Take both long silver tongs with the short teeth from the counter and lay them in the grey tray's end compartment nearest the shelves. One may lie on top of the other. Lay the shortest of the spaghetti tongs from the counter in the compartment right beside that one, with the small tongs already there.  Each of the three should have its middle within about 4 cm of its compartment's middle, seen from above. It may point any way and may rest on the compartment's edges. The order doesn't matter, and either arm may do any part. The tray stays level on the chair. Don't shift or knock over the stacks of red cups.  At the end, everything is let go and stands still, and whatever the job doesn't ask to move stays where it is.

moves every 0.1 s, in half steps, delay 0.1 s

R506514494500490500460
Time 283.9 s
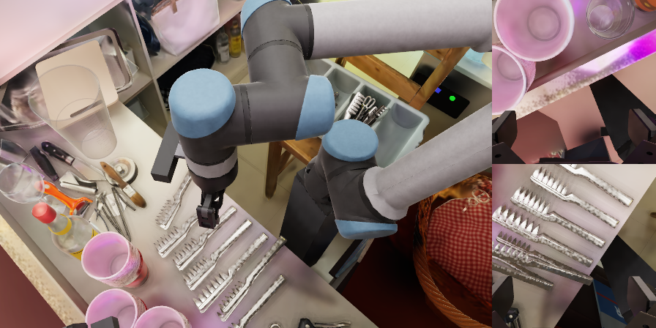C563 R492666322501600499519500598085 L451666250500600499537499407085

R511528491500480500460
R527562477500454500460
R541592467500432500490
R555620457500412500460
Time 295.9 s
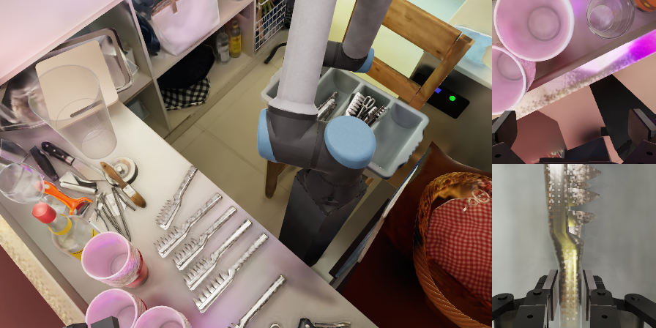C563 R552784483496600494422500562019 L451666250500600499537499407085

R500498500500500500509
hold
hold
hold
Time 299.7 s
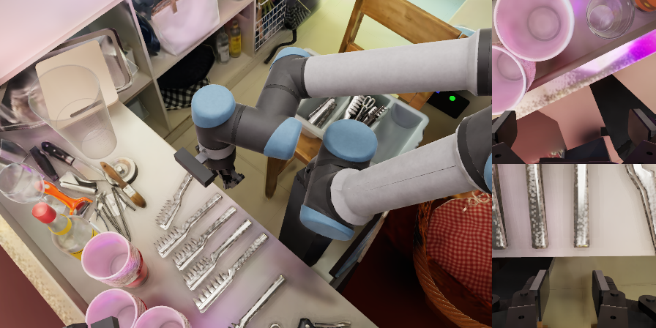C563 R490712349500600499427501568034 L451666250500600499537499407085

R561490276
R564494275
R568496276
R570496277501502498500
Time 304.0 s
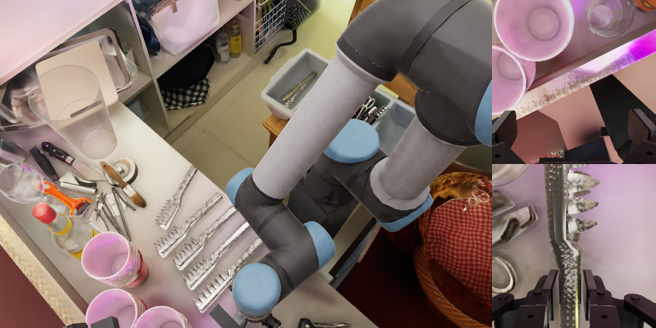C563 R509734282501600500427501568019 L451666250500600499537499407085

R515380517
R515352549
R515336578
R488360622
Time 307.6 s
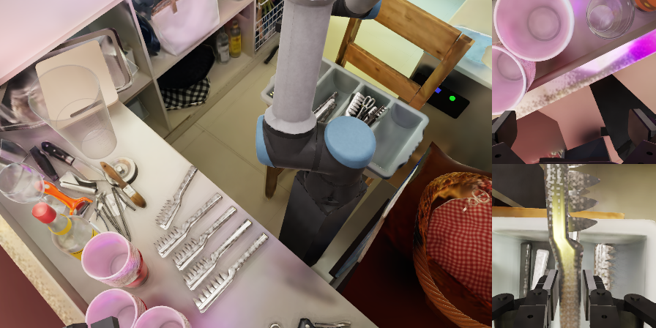C563 R544744465497592462419521556019 L451666250500600499537499407085

R540518548
R524508528
R515502517
R509500511
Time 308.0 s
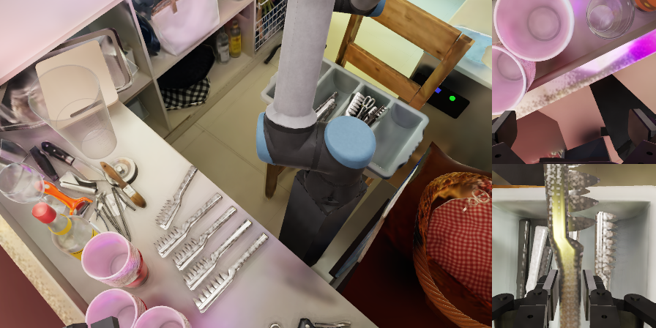C563 R549747472497592462419521556019 L451666250500600499537499407085

R508498510
R504498508
R504498505
hold
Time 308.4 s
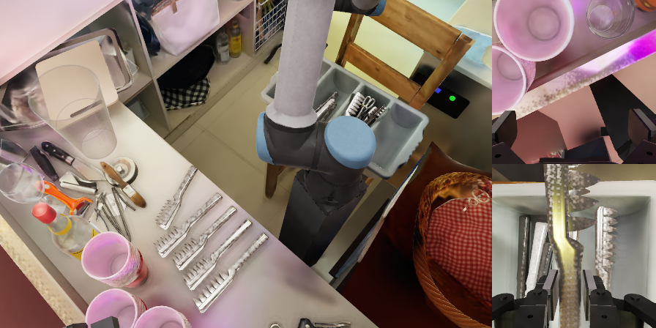C563 R550747473498593462420521556019 L451666250500600499537499407085

hold
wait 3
R503516502
R507530507
R519566518500496500490
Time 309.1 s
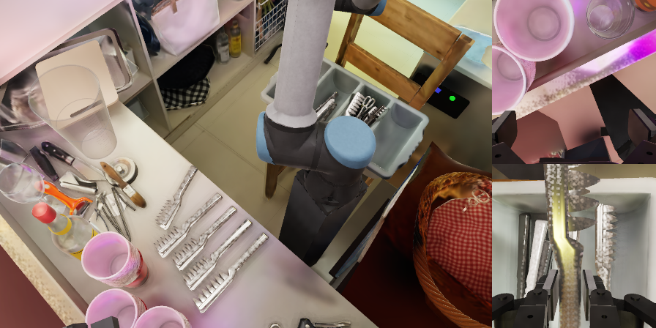C563 R551747473498593463420520556019 L451666250500600499537499407085

R527596528500492500490
R536622536500492500490
R540638541500494500490
R536624536
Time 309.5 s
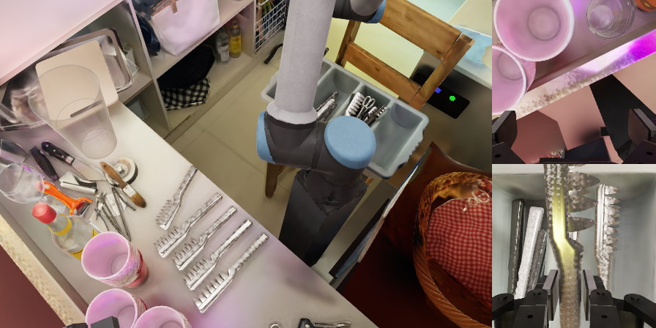C563 R553757476499593463418520554019 L451666250500600499537499407085

R530608530
R519588515508498496490
R508576503517498489490
R498566496524500482490
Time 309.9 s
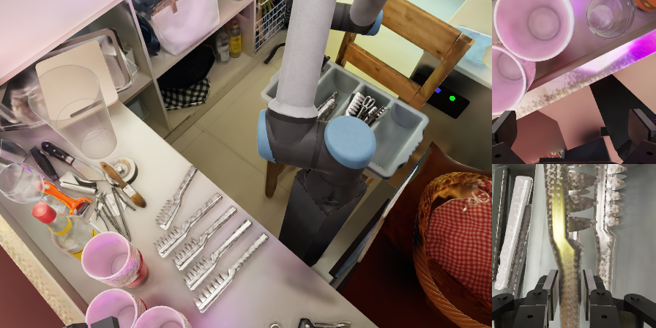C563 R557770480499593464418520553019 L451666250500600499537499407085

R491560489529502478490
R488548489526506479490
R485538490524508482490
R487526491516506487490
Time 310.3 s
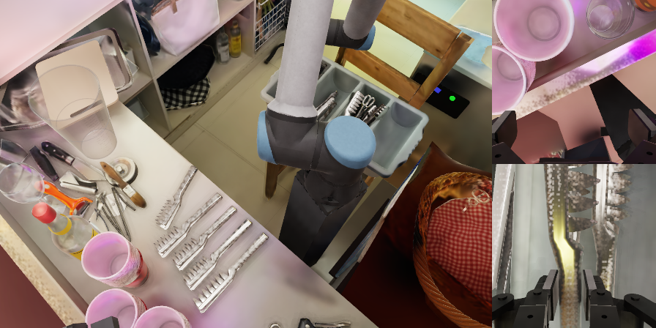C563 R557777480507596474420521556019 L451666250500600499537499407085

R488518492510504492490
R493510493505502496490
R494508494
R494506494
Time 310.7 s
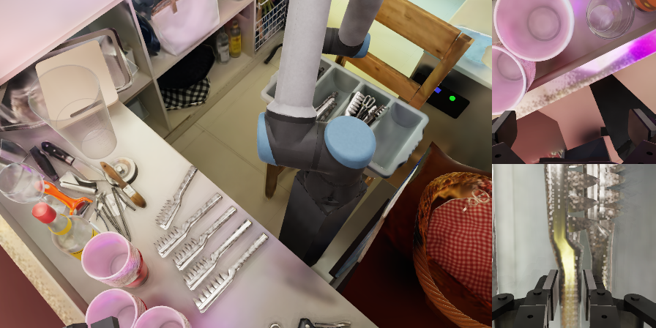C563 R556779480510597480422521559019 L451666250500600499537499407085

R494504494
R494504494
R496502495
R498502496
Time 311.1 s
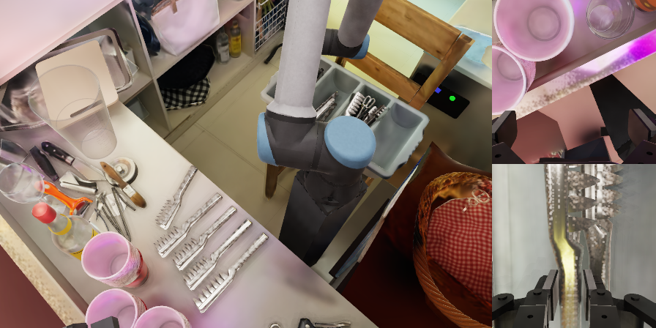C563 R556780479510597480422521559019 L451666250500600499537499407085

hold
hold
R500498500500500500514
R500498500500500500509
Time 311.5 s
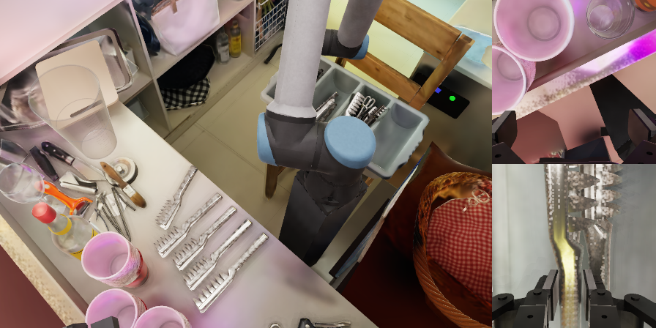C563 R555780479510597480422521559019 L451666250500600499537499407085

R500498500500500500509
R500498500500500500509
R500498500500500500509
hold
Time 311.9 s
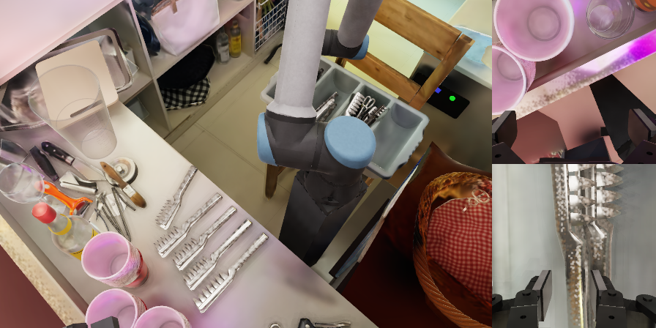C563 R555780479510597480422521559029 L451666250500600499537499407085

hold
hold
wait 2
R498482503
R496466507
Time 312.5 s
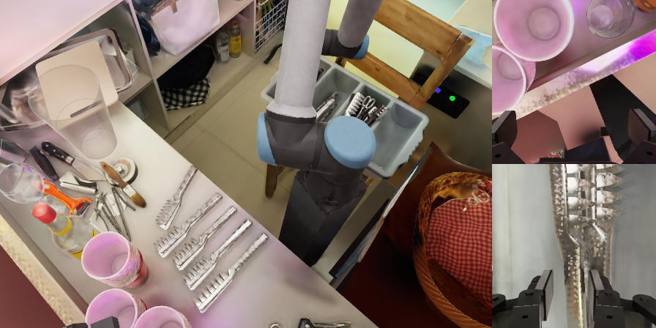C563 R555780479510597480422521559028 L451666250500600499537499407085

R488426511
R483392515
R471352512
R460322509
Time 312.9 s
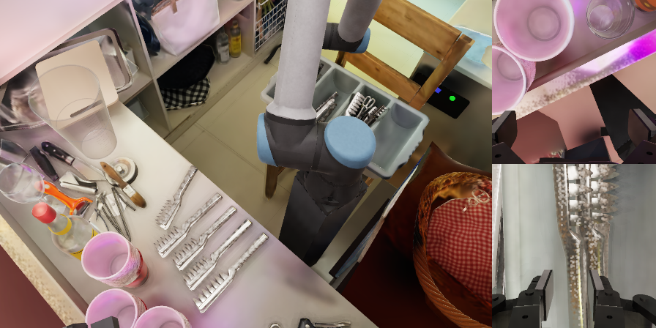C563 R554773479511597479422521559028 L451666250500600499537499407085

R445308485503498502506
R431304463503496502506
R418318428505494503506
R406336399507492504506
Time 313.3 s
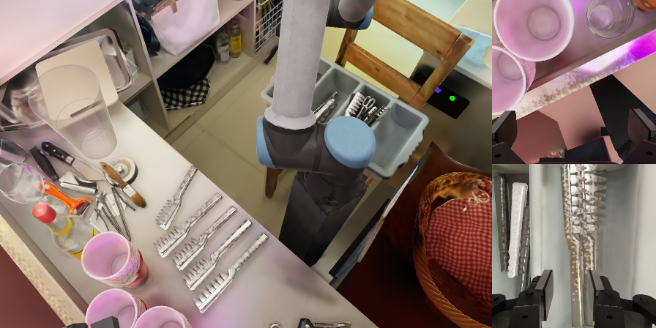C563 R548751478510597480422520559029 L451666250500600499537499407085

R397358373508490506500
R390374354508490506500
R387390342508488506500
R385400334510488507500
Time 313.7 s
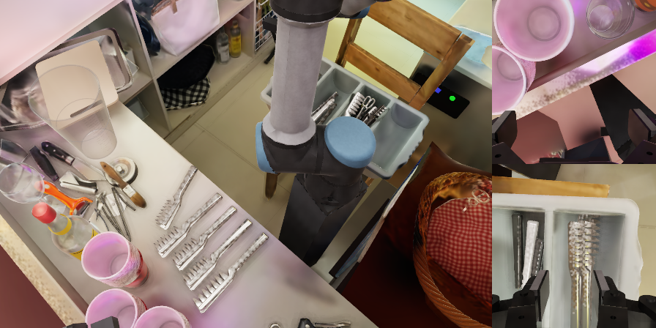C563 R536732465509598483419517556034 L451666250500600499537499407085

R383412330510488507500
R380420326510488507500
R380432323510486507500
R378440320510486507500
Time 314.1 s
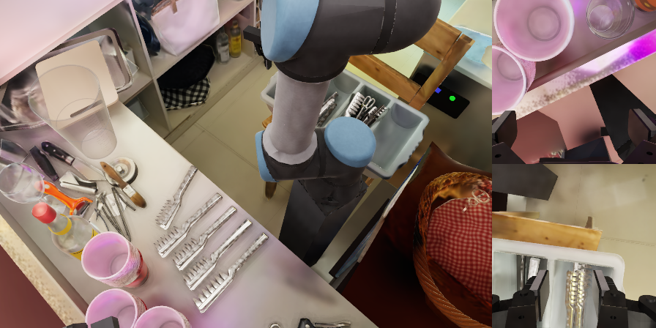C563 R522721445507599488416513553034 L451666250500600499537499407085

R377452317509486508500
R375460316509486508500
R377470314509488508500
R375476313509488508500
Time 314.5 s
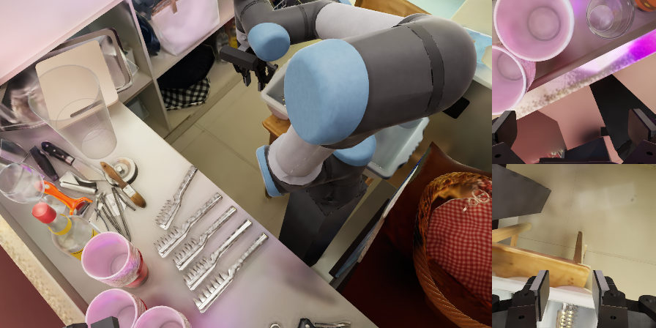C563 R507714423505600493413508548034 L451666250500600499537499407085

R375482313510488507500
R375486313508490506500
R373490312508490506500
R373492312507492504500
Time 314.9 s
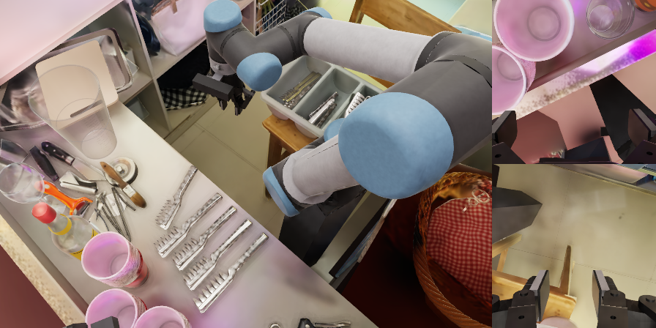C563 R492712401503600497410504544034 L451666250500600499537499407085

R373492312504492505500
R370492312504494505500
R378494322
R383496330
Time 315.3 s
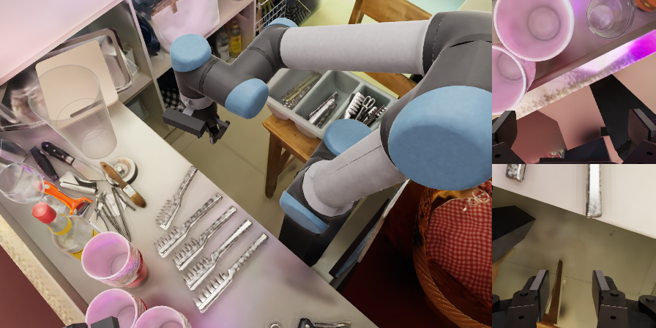C563 R477711379501600499409501541034 L451666250500600499537499407085

R403498361
R422498390
R448500427
R467500456
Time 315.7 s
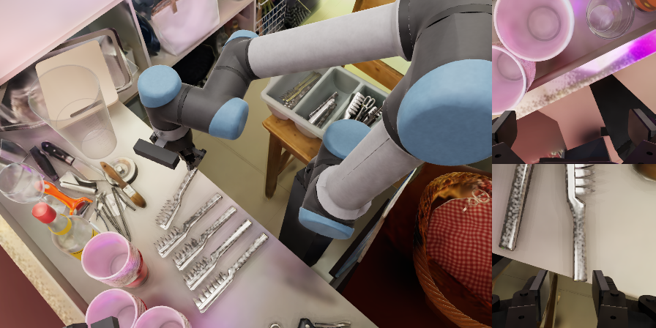C563 R465710361500600500408500540034 L451666250500600499537499407085

R480500477
R488500489
R491500496
R493500500
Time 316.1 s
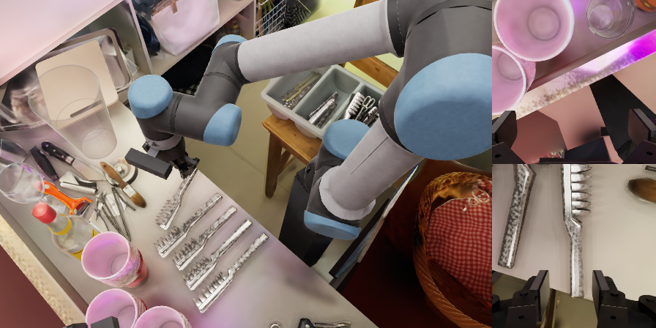C563 R462710357500600500408500540034 L451666250500600499537499407085

R496500502
hold
hold
hold
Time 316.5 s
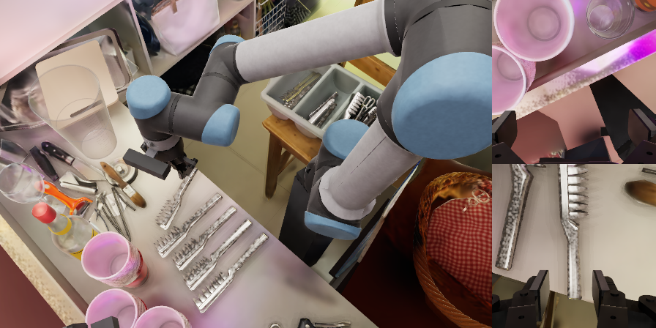C563 R461710357500600500408500540034 L451666250500600499537499407085

hold
R500516500
R500532500
R497578498500496500500
R498620496501492498500
R498642496501492498500
R501650496499494497500
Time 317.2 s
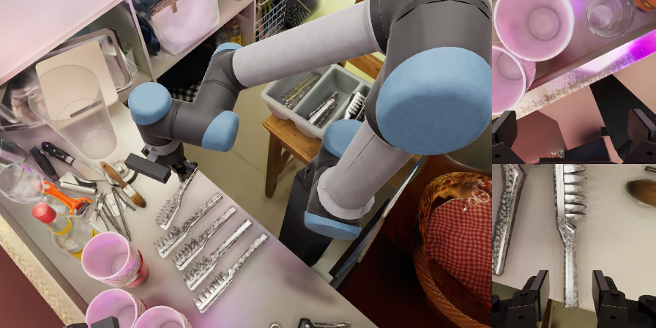C563 R460718357499600500408499539034 L451666250500600499537499407085

R503628495
R505606496
R507572497
R507544497
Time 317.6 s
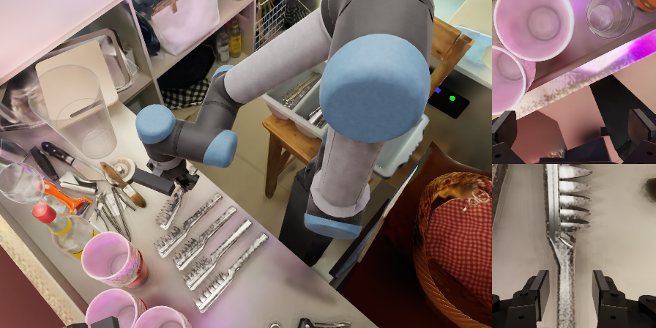C563 R460733357500600500407500538034 L451666250500600499537499407085

R507526497500500500466
R505514496500500500466
R505510496500500500466
R505506496
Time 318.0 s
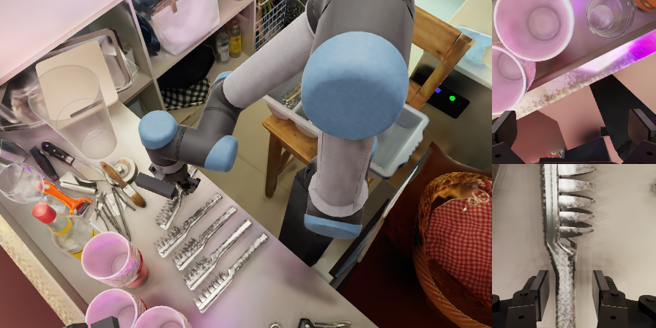C563 R460737357500600500407500537029 L451666250500600499537499407085

R505504496500500500475
R505504496501500498481
R504502498501500498481
R503502499501500498481
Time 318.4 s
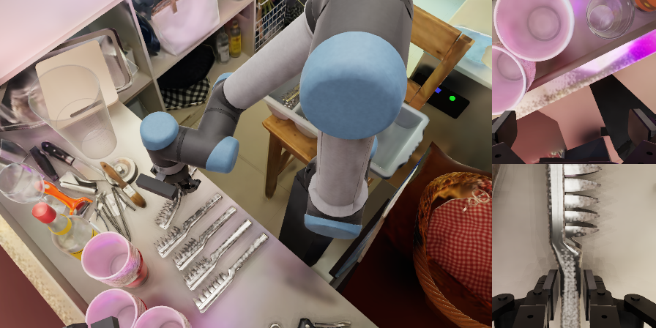C563 R460738357500600500407500537019 L451666250500600499537499407085

hold
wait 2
R499482502
R501466503
R504426515
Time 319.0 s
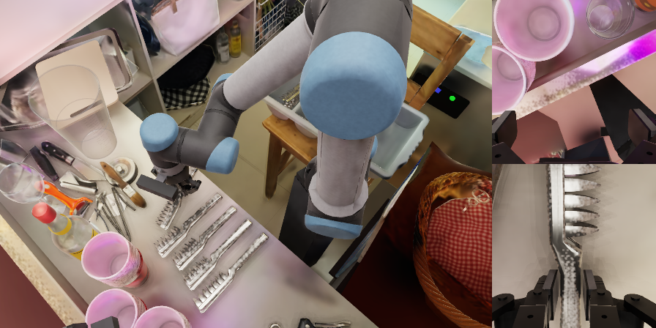C563 R461738356501600500407500537019 L451666250500600499537499407085

R506390531
R529372568
R550364601
R580390633
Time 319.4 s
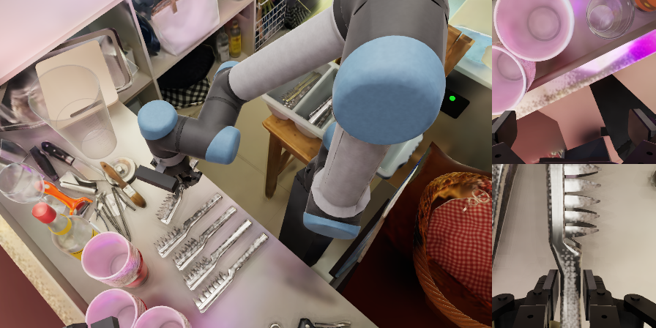C563 R463728359501600500407501537019 L451666250500600499537499407085

R604416654
R622446666
R633470671499502502490
R641484674499506502490
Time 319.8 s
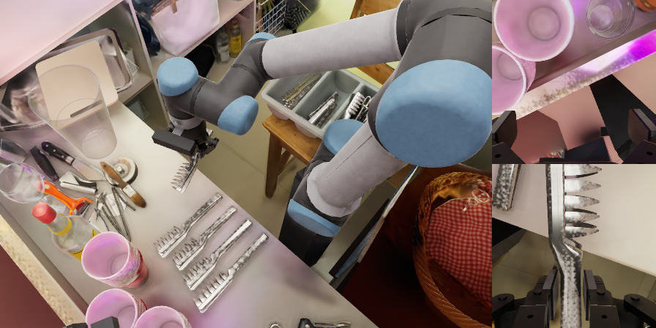C563 R474717377501600500407501537019 L451666250500600499537499407085

R644492673499508502490
R647496673501512503490
R647498673501516503490
R651504671501518503490
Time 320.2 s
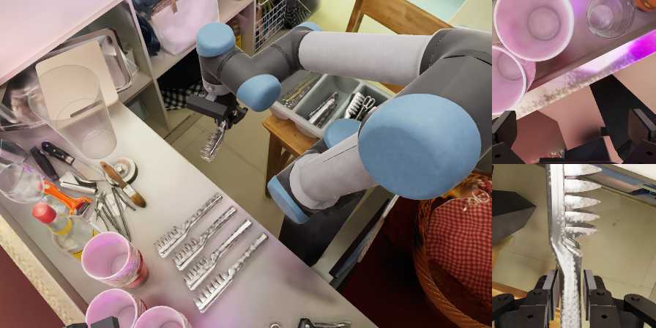C563 R491716397501600499408501540019 L451666250500600499537499407085

R653508670502520501490
R660526657500522500490
R666544644500524500490
R671566629500524500490
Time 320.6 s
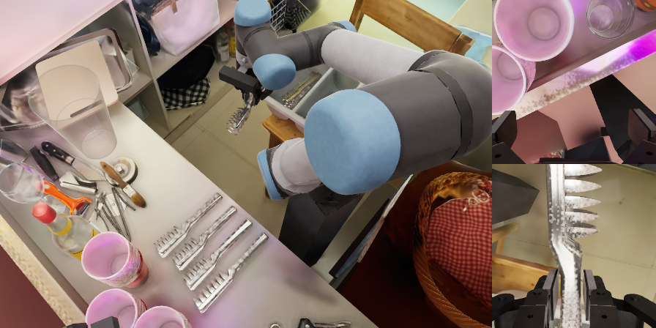C563 R509718417500600499412501547019 L451666250500600499537499407085

R676582615502524501490
R679596603502522501490
R679604596502520501490
R680608591502518501490
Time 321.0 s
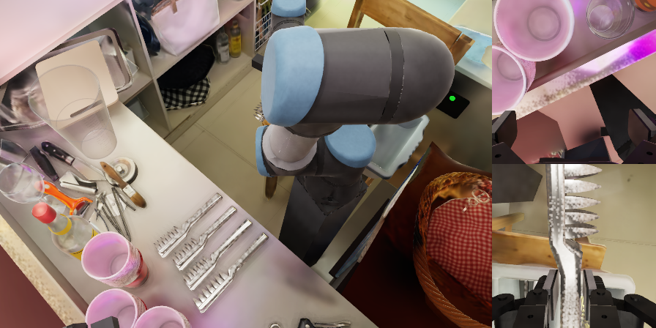C563 R529727432500600499417501556019 L451666250500600499537499407085

R679612588500514500490
R672606581500510500490
R664602576500508500490
R635584561
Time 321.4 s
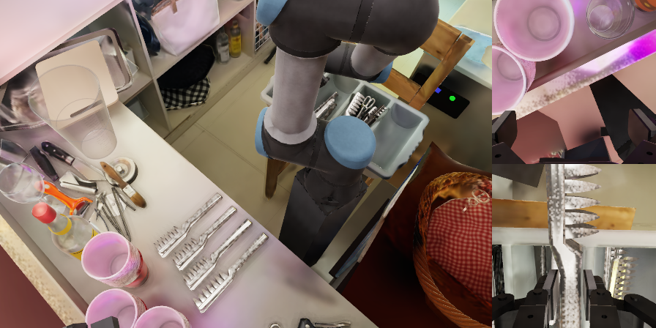C563 R550740442499600498421501561019 L451666250500600499537499407085

R608566551
R575542536
R548524525
R529512517
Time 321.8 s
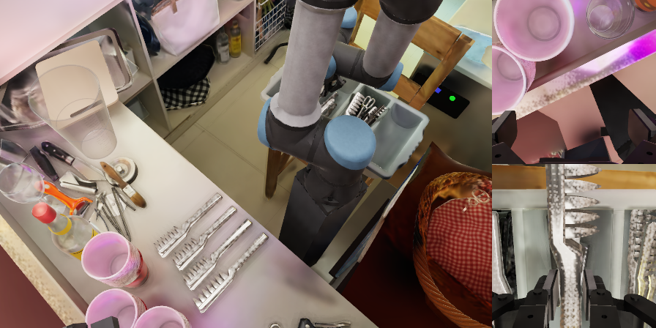C563 R563749448499600498422501562019 L451666250500600499537499407085

R518504512
R512500511
R511498509
R509496508
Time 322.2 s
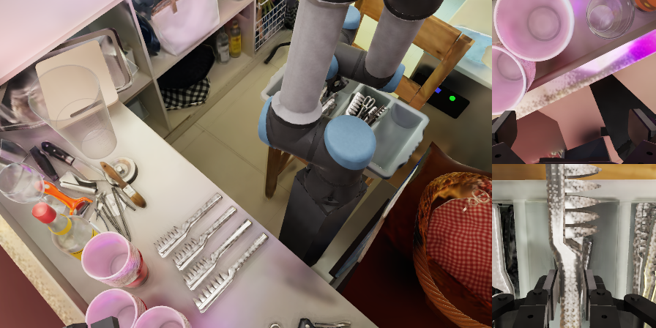C563 R565751449499600498422501562019 L451666250500600499537499407085

R506496506
R502498504
hold
hold
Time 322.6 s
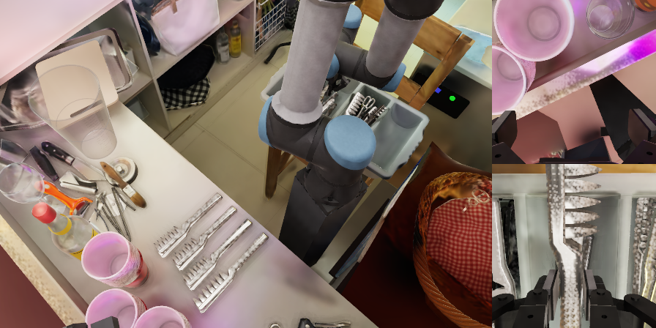C563 R566750450499600499422500562019 L451666250500600499537499407085

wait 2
R504508505
R508518513
R520542528
R532562543
R543584555
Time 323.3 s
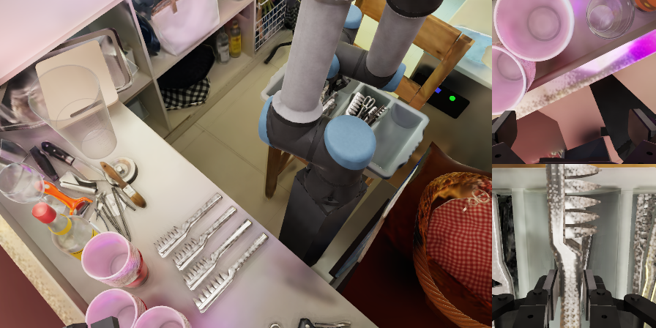C563 R567752451500600499422500562019 L451666250500600499537499407085

R549598564
R548612561
R544622556
R533616541
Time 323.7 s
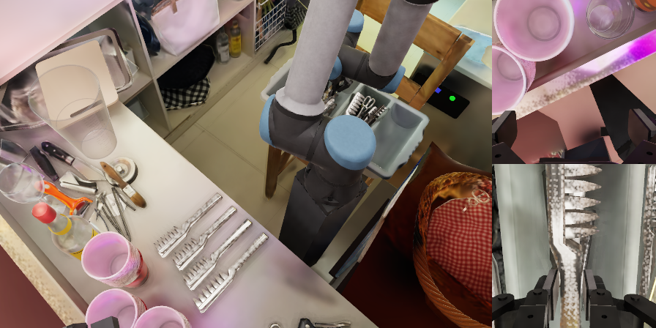C563 R572763459500600499422500562019 L451666250500600499537499407085

R523608527
R513588513
R508570506
R503548502
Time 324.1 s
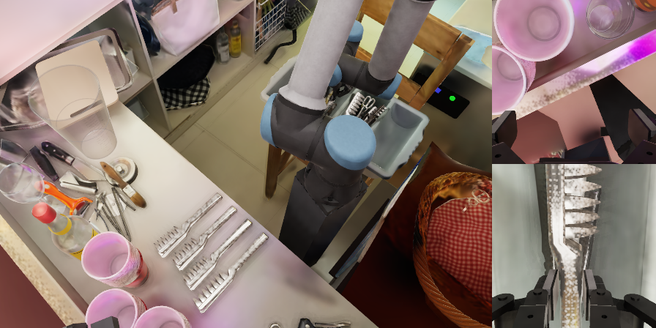C563 R575776463500600499422500562019 L451666250500600499537499407085

R503530499
R501518498
R501510498
R501506498
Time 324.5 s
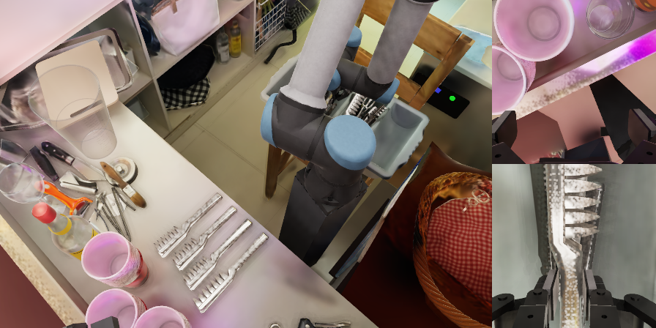C563 R575780463500600499422500562019 L451666250500600499537499407085

R501504498
hold
R499502497500500500514
R498500499500500500511
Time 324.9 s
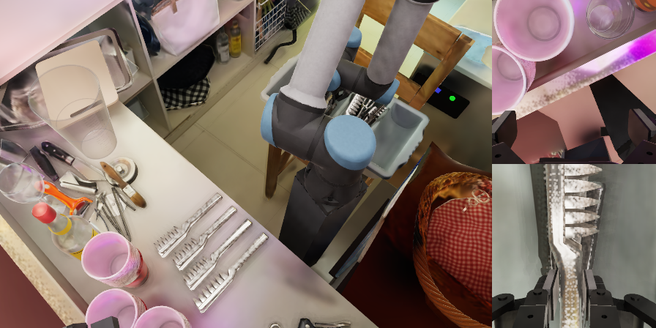C563 R576781463500600499422500562019 L451666250500600499537499407085

R500498500500500500511
R498498499500500500511
R498486499500500500511
R498476499
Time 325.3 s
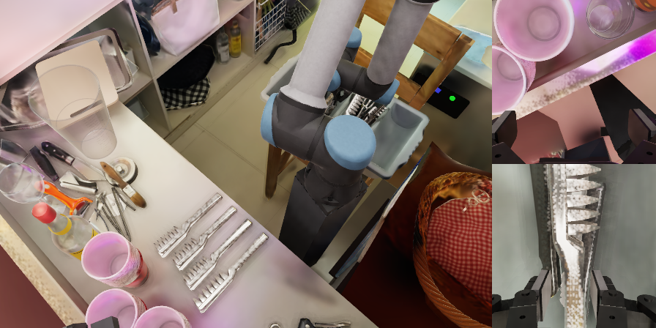C563 R576781463500600499422500562031 L451666250500600499537499407085

R498442499
R498412499
R496374495
R494342491
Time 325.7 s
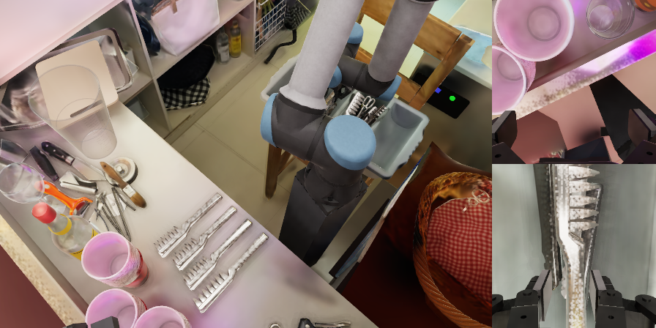C563 R576775463500600499422500562030 L451666250500600499537499407085

R486322481501500498540
R477312473503500499540
R473320468503500499540
R470334466503498499540
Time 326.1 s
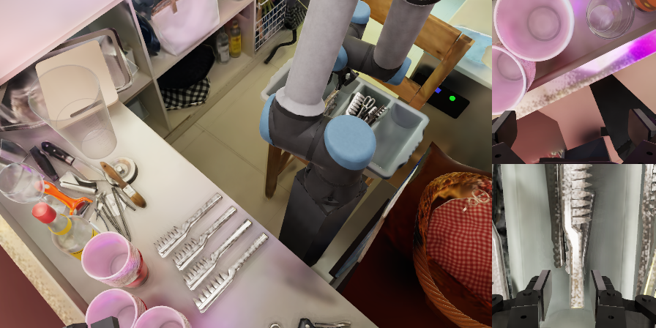C563 R575755462500600499422500562034 L451666250500600499537499407085

R473368468500498500540
R476398474500498500531
R483434482500500500516
R488460489500500500515
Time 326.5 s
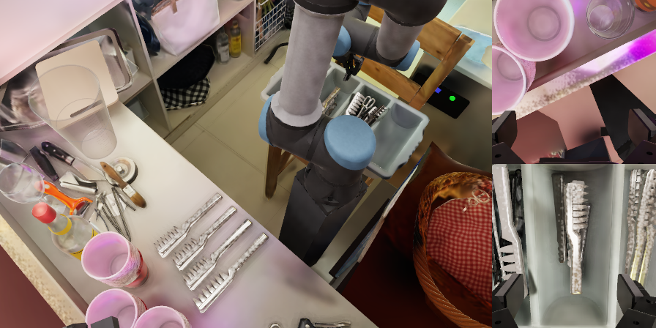C563 R572738458500600500421500562072 L451666250500600499537499407085

R493476496500500500510
R496486499
R497492501
R497494501
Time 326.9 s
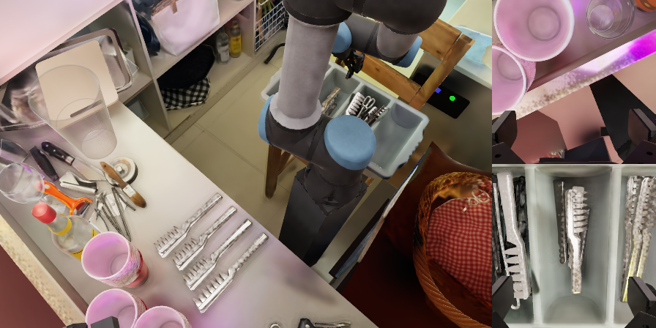C563 R571735457500600499422500562085 L451666250500600499537499407085

R499496502
hold
hold
hold
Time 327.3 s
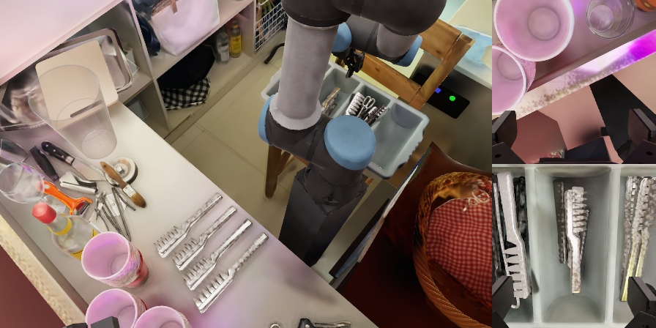C563 R571734457500600499421500562085 L451666250500600499537499407085

hold
hold
hold
hold
